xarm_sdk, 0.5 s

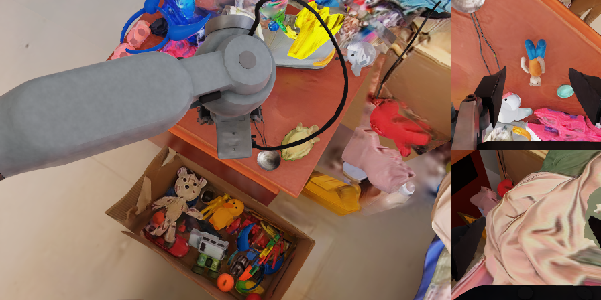R 542 -575 719, 71 38 -59, 48 -87 2, 92. L 596 46 567, 16 7 -98, -43 90 -1, 59. Camera 366 -47 1254, 24 11 -96, 40 -92 0
right.set_servo_cartesian([542.0, -575.1, 718.8, 178.1, -53.9, 30.5])
right.set_gripper_position(850)
left.set_servo_cartesian([595.9, 45.6, 567.1, -179.5, 10.1, -154.6])
left.set_gripper_position(547)

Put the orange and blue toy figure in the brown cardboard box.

left.set_servo_cartesian([615.0, 56.7, 514.4, -179.5, 10.1, -154.6])
left.set_gripper_position(535)
